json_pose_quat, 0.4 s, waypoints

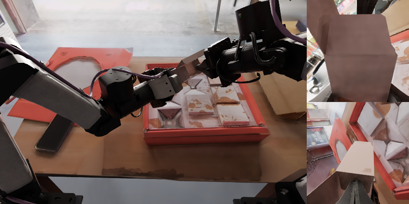R 301 -117 240, 60 54 -59, -44 -39 -81, 0. L 305 -46 197, 65 -76 -2, -55 -44 -71, 43. Camera -152 -14 579, 69 4 -73, 3 -100 -3
{"right": {"position": [0.301, -0.117, 0.240], "rotation": [0.413, -0.813, 0.366, -0.185], "gripper": 0.000}, "left": {"position": [0.305, -0.046, 0.197], "rotation": [0.030, 0.485, -0.526, 0.698], "gripper": 0.043}}

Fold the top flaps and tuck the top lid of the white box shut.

{"right": {"position": [0.276, -0.116, 0.262], "rotation": [0.414, -0.809, 0.374, -0.186]}, "left": {"rotation": [0.030, 0.485, -0.527, 0.698], "gripper": 0.037}}
